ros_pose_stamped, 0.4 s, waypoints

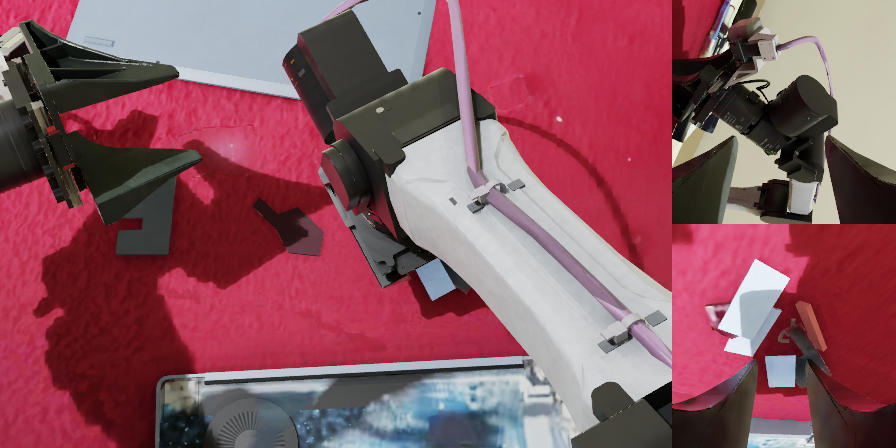R 388 -41 14, 22 -7 -97, 43 -89 17, 35. L 438 140 159, 45 -88 -14, 47 11 87, 65. Camera 158 12 702, 35 2 -94, 1 -100 -2
right_pose: {position: {x: 0.3880, y: -0.0410, z: 0.0141}, orientation: {x: 0.966, y: 0.231, z: 0.099, w: 0.062}}
right_gripper: {position: 0.0353}
left_pose: {position: {x: 0.4380, y: 0.1396, z: 0.1592}, orientation: {x: 0.667, y: 0.350, z: -0.005, w: 0.657}}
left_gripper: {position: 0.0654}

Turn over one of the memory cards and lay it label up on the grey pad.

right_pose: {position: {x: 0.3889, y: -0.0432, z: 0.0127}, orientation: {x: 0.967, y: 0.228, z: 0.098, w: 0.063}}
right_gripper: {position: 0.0076}
left_pose: {position: {x: 0.4380, y: 0.1396, z: 0.1591}, orientation: {x: 0.667, y: 0.351, z: -0.006, w: 0.657}}
left_gripper: {position: 0.0663}
